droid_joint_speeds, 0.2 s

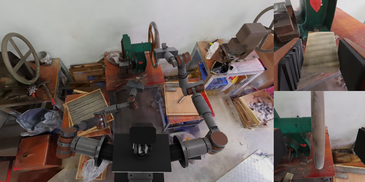R joints -12 88 76 -89 3 108 18, 646 -148 711, 85 11 -51, 12 -99 0, 71. L joints -121 -99 152 -86 35 80 -64, 603 25 351, 89 -16 -43, -20 -98 -5, 34. Camera -127 24 1508, 47 0 -88, 1 -100 0

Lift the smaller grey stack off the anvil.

[0.00, 0.00, 0.00, 0.00, 0.00, 0.00, 0.00, 0.00, 0.87, -0.18, 0.32, -0.84, 0.61, -0.24, 0.60, 1.00]
